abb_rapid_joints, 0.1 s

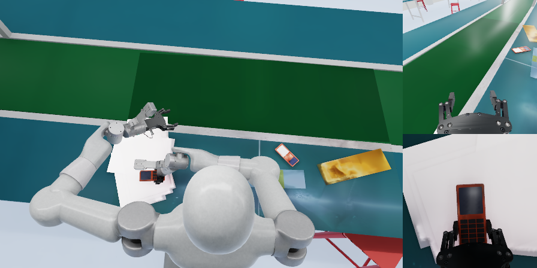R joints 55 -9 -93 -72 41 54 17, 267 259 36, -3 44 -90, 100 8 0, 53. L joints -56 72 79 -93 -66 -2 -33, 484 196 225, 50 -78 -38, -84 -54 0, 69. Camera -30 51 1308, 38 0 -92, 5 -100 2
T_ROB_R: MoveAbsJ [55.3,-9.5,-92.8,-71.7,40.8,54.3,17.2], vmax, fine, tool0;
T_ROB_R: g_MoveTo 52.6;
T_ROB_L: MoveAbsJ [-56.1,71.5,79.1,-93.3,-65.7,-2.5,-32.8], vmax, fine, tool0;
T_ROB_L: g_MoveTo 69.4;

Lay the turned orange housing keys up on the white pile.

T_ROB_R: MoveAbsJ [56.0,-9.9,-95.1,-70.5,43.4,52.5,15.9], vmax, fine, tool0;
T_ROB_R: g_MoveTo 37.5;
T_ROB_L: g_MoveTo 70.6;
